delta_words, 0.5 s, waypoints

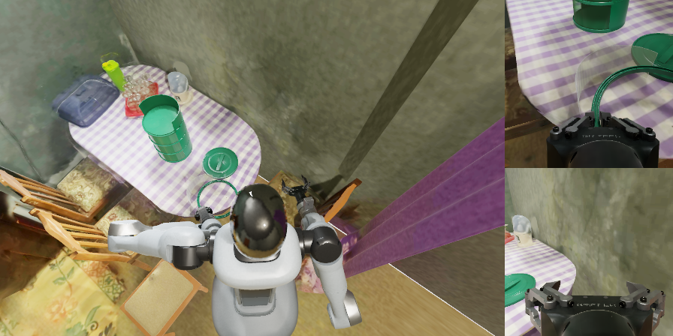R 212 1244 618, -21 27 94, 98 3 21, 102. L -275 1389 501, -34 71 62, 88 1 48, 11. Camera 1470, 1 88 47, 100 -1 0

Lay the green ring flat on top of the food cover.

L left 32 up 149 away 109 cw 7 close 11
